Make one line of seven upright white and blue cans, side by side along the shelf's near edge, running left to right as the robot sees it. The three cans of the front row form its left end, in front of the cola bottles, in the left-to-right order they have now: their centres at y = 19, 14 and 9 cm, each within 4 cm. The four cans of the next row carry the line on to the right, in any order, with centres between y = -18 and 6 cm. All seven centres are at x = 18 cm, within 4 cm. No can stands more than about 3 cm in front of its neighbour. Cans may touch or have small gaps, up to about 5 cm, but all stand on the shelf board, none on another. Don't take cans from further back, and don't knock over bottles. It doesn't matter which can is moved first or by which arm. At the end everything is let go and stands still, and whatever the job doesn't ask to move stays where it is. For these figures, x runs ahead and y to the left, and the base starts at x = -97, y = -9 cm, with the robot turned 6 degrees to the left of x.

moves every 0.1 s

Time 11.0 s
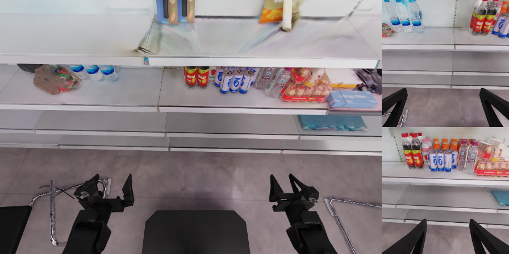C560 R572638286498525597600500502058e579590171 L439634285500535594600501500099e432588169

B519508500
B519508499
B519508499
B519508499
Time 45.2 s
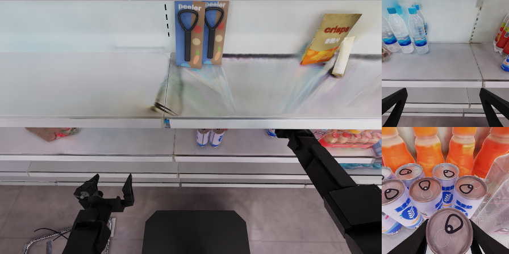C560 R594652350504545589600500495050e600597238 L437634284499535594600501501099e431588168

R498506496499500499481
R497505497499499499481
R497506496498499499481
R495501495
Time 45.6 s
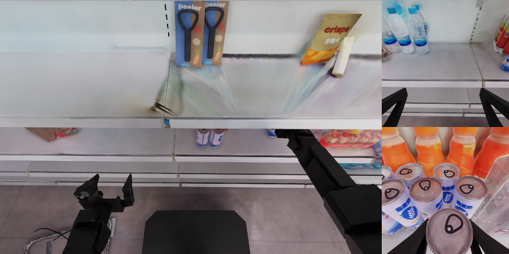C560 R594652350504545589600500496050e600597238 L437634284499535594600501501099e431588168

R493497493
R487494493500497501490
R484495489501494501490
R479496489501492500490
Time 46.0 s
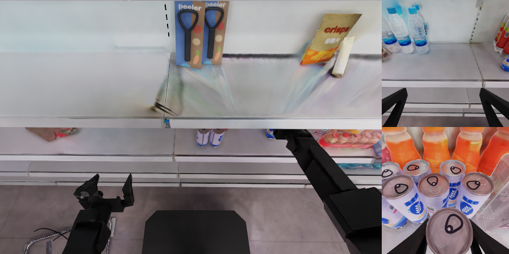C560 R590652348501547588600500499050e600597235 L437634284499535594600501501099e431588168

R476497488501492500490
R468497486501490500490
R463497485500487500490
R471497489501490500490
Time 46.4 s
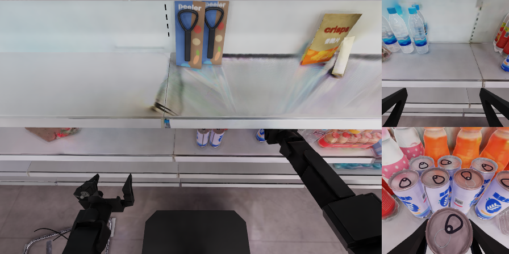C560 R577652344489547588599500512050e599598233 L437634284499535594600501501099e431588168

R473497490501491499490
R469497488501489499490
R462496487501487500490
R462497487500487501490
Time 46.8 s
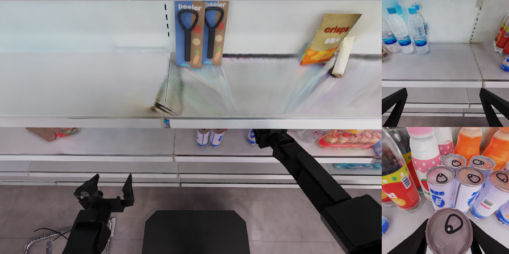C560 R565652340477547585596500526050e599598233 L437634284499535594600501501099e431588168

R463497489501487500490
R463497490501488500490
R463497491500488501490
R465497493501488500490
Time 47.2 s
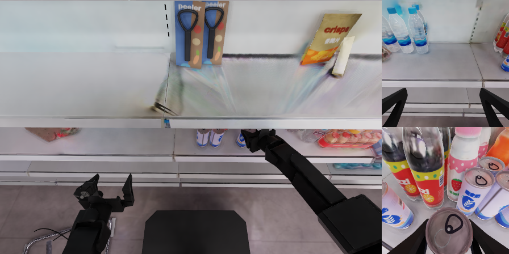C560 R552652336463547580591499542050e599598233 L437634284499535594600501501099e431588168

R469498494501490500490e493504503
R473496498501493500490e491505504
R476497500501495501490
R480497500501495501490
